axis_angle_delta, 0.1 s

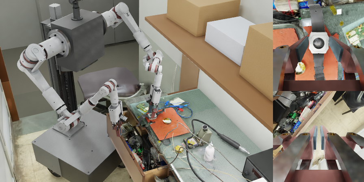R 478 -256 108, 8 2 -100, 20 -98 0, 7. L 487 64 36, -8 -11 -99, -76 65 0, 47. Camera 1298 -1298 1292, -46 68 -56, 83 56 0

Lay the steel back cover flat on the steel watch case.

right position: 0.0 0.0 0.0; gripper: 0.7
left position: 0.1 -0.2 -0.4; rotation: -0.49 -0.16 0.86 0.4; gripper: 3.6
